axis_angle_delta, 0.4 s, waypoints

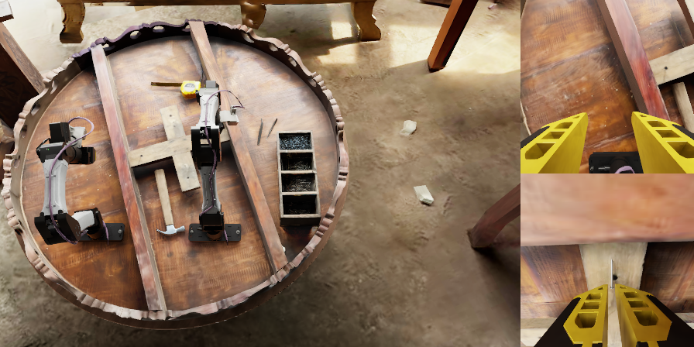R 412 -210 90, -1 1 -100, -95 -32 0, 8. L 224 249 221, 45 0 -89, -1 -100 0, 49. Camera -576 -398 1670, 45 0 -89, 0 -100 0

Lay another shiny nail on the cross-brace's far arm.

right position: -3.0 -4.1 7.3; rotation: 0.07 -0.84 -0.54 4.2; gripper: 0.7
left position: 0.0 0.0 0.0; rotation: 0.02 0.75 -0.66 0.1; gripper: 5.0
